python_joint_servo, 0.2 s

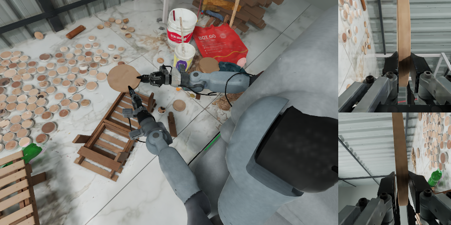R joints -59 73 -7 80 101 -17 -19, 498 89 299, 64 77 0, 1 0 -100, 17. L joints 84 -71 -18 -94 -102 1 22, 481 159 298, 96 -27 0, 0 0 100, 13. Camera 84 395 933, 25 -40 -88, -69 -71 13
right.servo_j([-1.022, 1.272, -0.118, 1.397, 1.764, -0.292, -0.334])
right.gripper.move(0.017)
left.servo_j([1.464, -1.238, -0.310, -1.642, -1.785, 0.018, 0.390])
left.gripper.move(0.013)

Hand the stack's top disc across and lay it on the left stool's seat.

right.servo_j([-0.991, 1.257, -0.132, 1.363, 1.738, -0.325, -0.381])
right.gripper.move(0.038)
left.servo_j([1.465, -1.244, -0.311, -1.643, -1.782, 0.011, 0.389])
left.gripper.move(0.000)
